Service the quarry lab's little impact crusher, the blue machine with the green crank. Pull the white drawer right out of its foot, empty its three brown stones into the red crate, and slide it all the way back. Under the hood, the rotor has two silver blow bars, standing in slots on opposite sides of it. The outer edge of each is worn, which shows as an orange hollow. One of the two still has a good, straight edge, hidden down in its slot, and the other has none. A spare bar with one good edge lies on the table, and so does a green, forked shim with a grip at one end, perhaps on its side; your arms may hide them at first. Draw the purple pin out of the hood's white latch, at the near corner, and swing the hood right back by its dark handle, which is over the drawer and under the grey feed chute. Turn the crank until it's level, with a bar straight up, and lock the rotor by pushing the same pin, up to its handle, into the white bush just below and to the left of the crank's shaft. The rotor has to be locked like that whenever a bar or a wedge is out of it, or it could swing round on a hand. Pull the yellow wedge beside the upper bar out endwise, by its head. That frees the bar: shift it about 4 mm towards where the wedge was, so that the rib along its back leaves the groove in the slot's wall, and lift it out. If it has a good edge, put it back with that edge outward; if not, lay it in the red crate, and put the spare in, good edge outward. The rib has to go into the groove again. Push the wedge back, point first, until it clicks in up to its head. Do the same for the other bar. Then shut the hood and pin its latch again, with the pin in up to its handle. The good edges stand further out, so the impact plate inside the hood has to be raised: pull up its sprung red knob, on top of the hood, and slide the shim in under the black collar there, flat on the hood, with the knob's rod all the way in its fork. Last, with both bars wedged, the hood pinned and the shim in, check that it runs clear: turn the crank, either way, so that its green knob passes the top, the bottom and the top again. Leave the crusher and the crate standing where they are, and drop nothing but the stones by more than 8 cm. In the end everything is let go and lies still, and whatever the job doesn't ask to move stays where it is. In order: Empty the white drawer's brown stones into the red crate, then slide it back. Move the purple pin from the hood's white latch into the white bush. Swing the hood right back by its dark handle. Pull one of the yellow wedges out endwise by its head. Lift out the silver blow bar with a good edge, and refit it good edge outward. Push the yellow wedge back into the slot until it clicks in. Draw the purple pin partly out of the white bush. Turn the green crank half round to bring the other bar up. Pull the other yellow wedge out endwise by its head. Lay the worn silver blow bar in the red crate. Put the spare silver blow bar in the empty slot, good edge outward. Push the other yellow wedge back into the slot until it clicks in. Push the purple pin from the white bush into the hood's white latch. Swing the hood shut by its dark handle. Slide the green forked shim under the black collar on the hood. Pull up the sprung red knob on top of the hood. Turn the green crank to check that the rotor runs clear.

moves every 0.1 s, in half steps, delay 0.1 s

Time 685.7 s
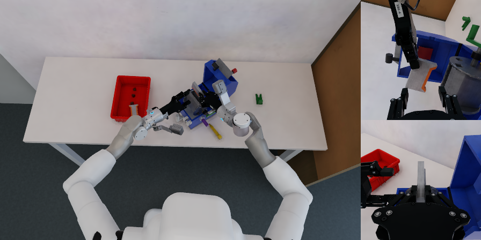C566 R524756405448540575417498444012e605743292 L512760402580503559518594471054e414738300

R500518498 L490536473426490458500
R500510498 L490536473424490459500
R500504498 L490536473424490459500
R500504498 L490534473426490458500
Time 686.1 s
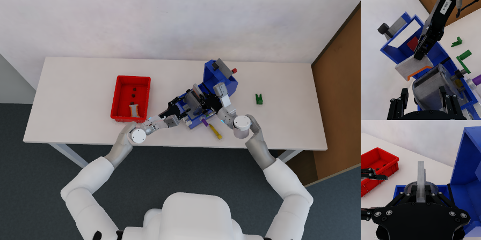C566 R525759405448539576417498444012e606744291 L510767397578512561546554430054e412741294

R498504498 L490532477437492465500
R498504498 L490528479447494471500
L493520485464494481500
L493514491479496490500
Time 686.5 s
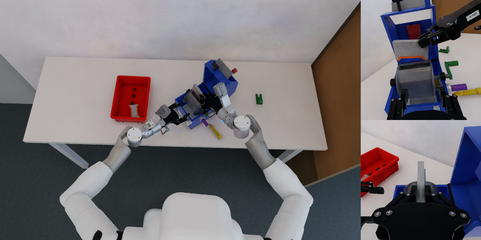C566 R525759405448539576417498444012e606744291 L508773393579520558559505419054e411744290

L497506494490498495500
L498504498e503510494
Le505510493
L502504498
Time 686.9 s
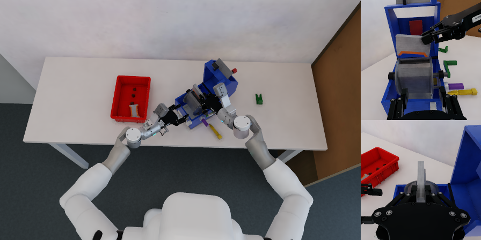C566 R525759405448539576417498444012e606744291 L507773393578521559560500420054e411745289

L502504498
L502504498
L502504498
L502504498
L502504498
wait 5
R498508500
R496516502498500502490
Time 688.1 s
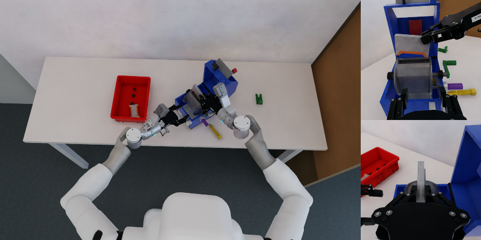C566 R524760405447539576417498444012e606744291 L508774392578521558560500420054e411745288

R498520500
R500516498
R500512496
R503510494
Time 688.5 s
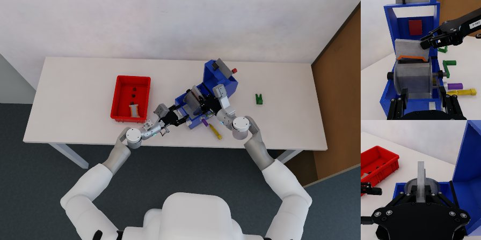C566 R524763405447539575417497444012e605745291 L508774392578521558560500420054e411745288

R502512498494500497490
R498512500489500493490
R496514502487500491490
R496518504485500489490
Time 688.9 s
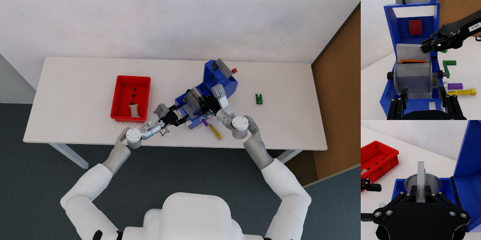C566 R524765405449545573417497444012e604744292 L508774392578521558560500420054e411745288

R496522502489500493490
R498522502
R500520500
R500518500
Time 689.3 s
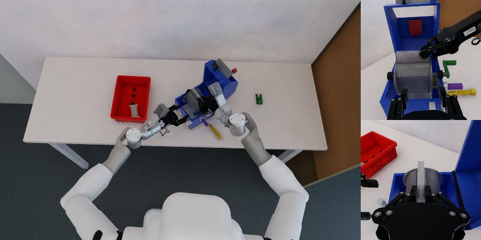C566 R524769405451550571417497444012e602744294 L508774392578521558560500420054e411745288

R500512500
R500508500
R502502502
R506502503
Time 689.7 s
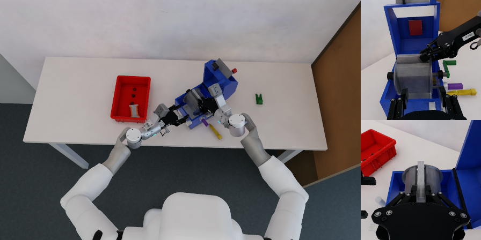C566 R524771406451550571417497444012e602744294 L508774392578521558560500420054e411745288

R506500503
R504500504
R504500502
hold
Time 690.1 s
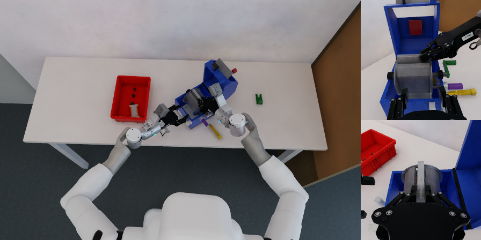C566 R524771406450550571417496444012e602744294 L508774392578521558560500420054e411745288

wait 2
R502500500500500498519
R502500500500500498519
R500500500500500500515
hold
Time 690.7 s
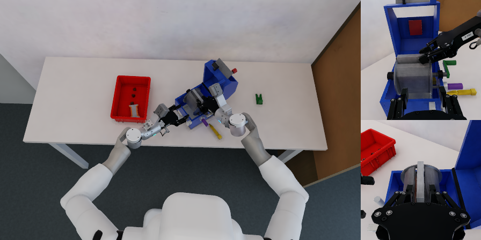C566 R524771406450550571417497444028e603744293 L508774392578521558560500420054e411745288

R509492489
R516482478
R536480453
R550480429
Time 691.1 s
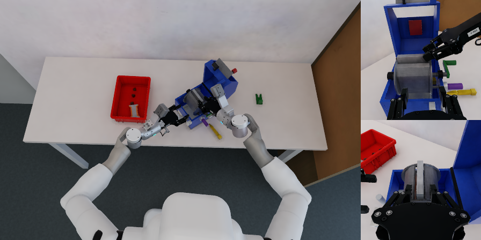C566 R527768401450550571417497444029e608743288 L508774392578521558560500420054e411745288

R566512412
R572540401
R575562395
R573564393
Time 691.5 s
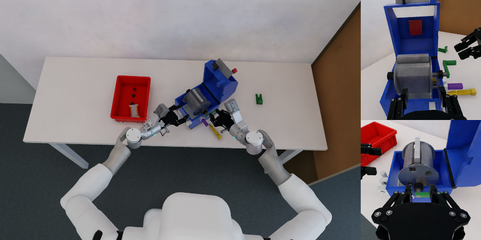C566 R542772383451549572417497444029e621741273 L508774392578521558560500420054e411745288

R557580419
R543596442498498496500
R525610470500498496500
R515622489500500496500e477540486
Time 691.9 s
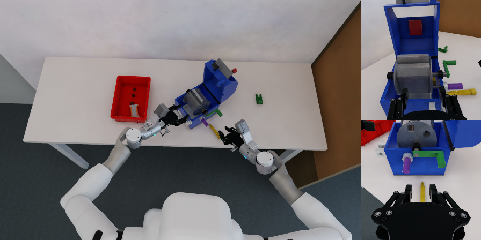C566 R552789372451549572418500443029e627739260 L508774392578521558560500420054e411745288

R504592496e473540494
R502562496
R502526500
R500512496
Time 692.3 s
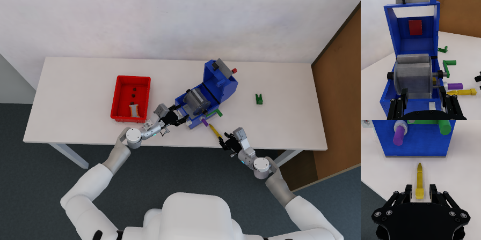C566 R552802371451550572417500444029e624744259 L508774392578521558560500420054e411745288

hold
hold
R493516507
R487530513
R487534511
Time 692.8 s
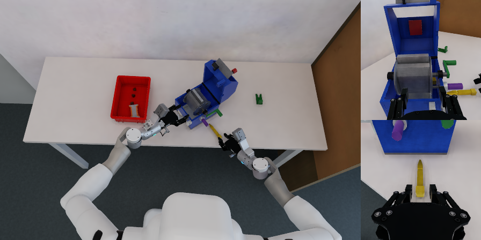C566 R551805372451550572417500444029e623745260 L508774392578521558560500420054e411745288

R493530509
R496518504
R498506502
R498500502500500500471
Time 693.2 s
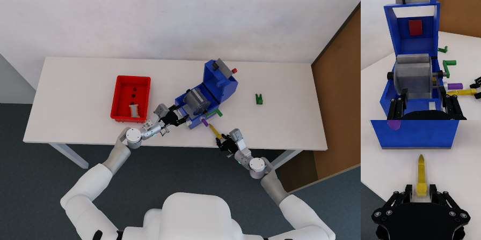C566 R550809373451550571417500444029e620748261 L508774392578521558560500420054e411745288

R500500502500500500471
R500500500500500500483
R500500500500500500485
R500486500500500500485
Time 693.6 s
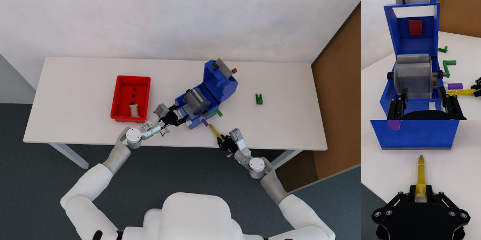C566 R550809373451550572417500444015e621747261 L508774392578521558560500420054e411745288

R500470500500500500485
R502432496
R501402492
R487380487504500504490
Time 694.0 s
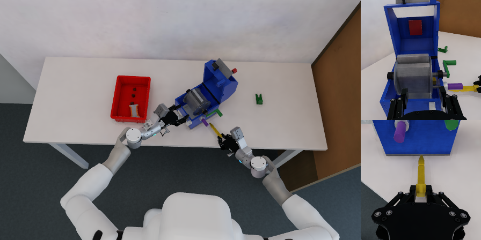C566 R550798372451551571417499444015e623744260 L508774392578521558560500420054e411745288

R474376482505500506490
R471402489503498506490
R476426498
R472460527
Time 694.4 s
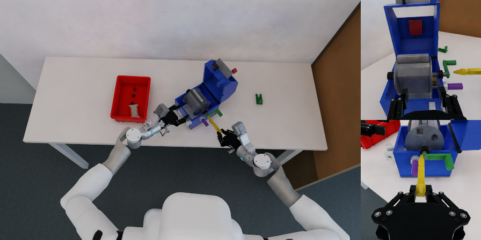C566 R546780370449548571418497443015e626740260 L508774392578521558560500420054e411745288

R464478551e462540542
R468494549e461538540
R475494536
R488498519
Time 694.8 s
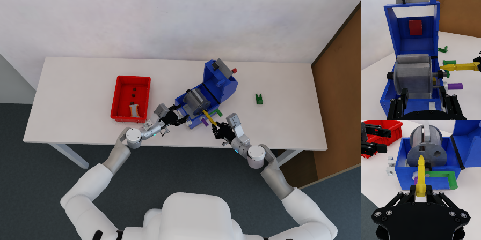C566 R539776378449548572418498444015e621745266 L508774392578521558560500420054e411745288

R495498507
hold
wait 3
R497500506
R493500513
